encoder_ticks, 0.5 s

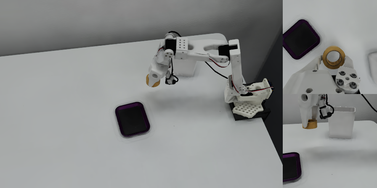R joints 13 16 -19 78 -105, 253 -66 97, 23 -6 -97, -49 -87 -7, 40. Camera 363 459 810, -8 -56 -83, -99 14 0
2193,2232,1826,2932,855,40

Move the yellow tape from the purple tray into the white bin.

2296,2103,1843,3035,718,25
